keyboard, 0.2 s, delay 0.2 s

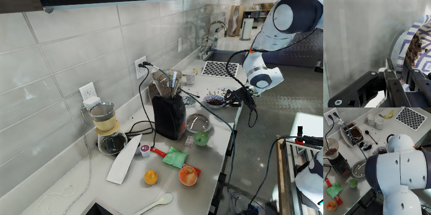R 366 585 891, -62 71 34, -62 -71 34, 19. Camera 609, -4 55 83, 100 6 0

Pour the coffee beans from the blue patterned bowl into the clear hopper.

-
